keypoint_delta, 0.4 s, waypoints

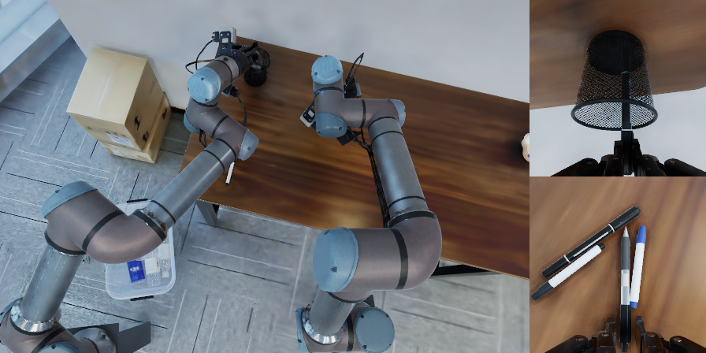R 271 1099 535, 24 97 3, 15 0 -99, 23. L 15 982 707, 42 51 75, -87 0 49, 11. Camera 1854, 5 96 29, 100 -5 0

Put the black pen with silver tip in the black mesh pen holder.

R501494500502501478495501523 L491482483484502508516502490
